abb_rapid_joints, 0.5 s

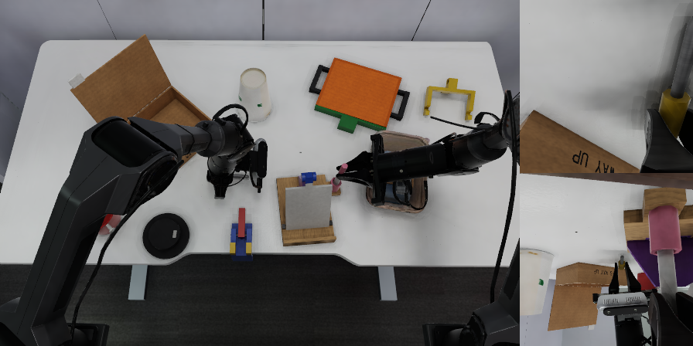R joints -6 139 -58 80 58 15, 329 -161 91, 7 83 -56, -100 8 -1, 10. L joints -34 144 -87 25 42 35, 359 106 17, 9 23 -97, -100 1 -9, 16. Camera 10 -2 857, 39 2 -92, 1 -100 -1
T_ROB_R: MoveAbsJ [-6.3,138.5,-57.7,79.8,57.8,14.6], vmax, fine, tool0;
T_ROB_R: g_MoveTo 10.4;
T_ROB_L: MoveAbsJ [-34.4,143.6,-87.0,24.9,41.9,35.0], vmax, fine, tool0;
T_ROB_L: g_MoveTo 15.7;

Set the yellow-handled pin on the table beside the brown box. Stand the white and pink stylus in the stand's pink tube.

T_ROB_R: MoveAbsJ [-6.0,137.7,-57.3,79.0,59.0,15.4], vmax, fine, tool0;
T_ROB_R: g_MoveTo 30.4;
T_ROB_L: g_MoveTo 27.4;
